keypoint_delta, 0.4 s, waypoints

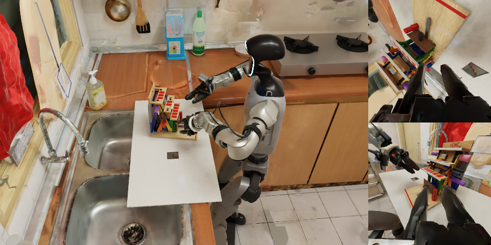R 33 817 1138, -67 6 -74, -74 -2 67, 23. L -9 827 966, -53 67 53, 10 67 -74, 28. Camera 919, 0 64 77, 100 0 0

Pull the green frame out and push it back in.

R502496508508499495500499500 L497498493496502490490496496
